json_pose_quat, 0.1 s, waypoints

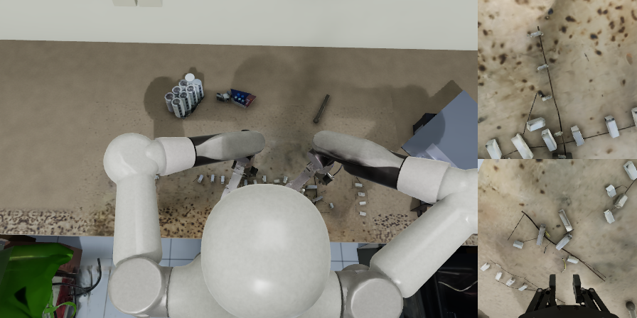R 360 -219 118, 5 -12 -99, 77 64 -4, 23. L 401 17 17, 0 0 -100, 34 94 0, 10. Camera -10 37 1220, 36 0 -93, 2 -100 1
{"right": {"position": [0.360, -0.219, 0.118], "rotation": [0.049, 0.422, 0.904, -0.043], "gripper": 0.023}, "left": {"position": [0.401, 0.017, 0.017], "rotation": [0.001, -0.173, -0.985, 0.001], "gripper": 0.010}}

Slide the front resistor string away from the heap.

{"right": {"rotation": [0.049, 0.424, 0.903, -0.043], "gripper": 0.024}, "left": {"position": [0.408, 0.029, 0.048], "rotation": [-0.001, -0.175, -0.985, -0.001], "gripper": 0.000}}
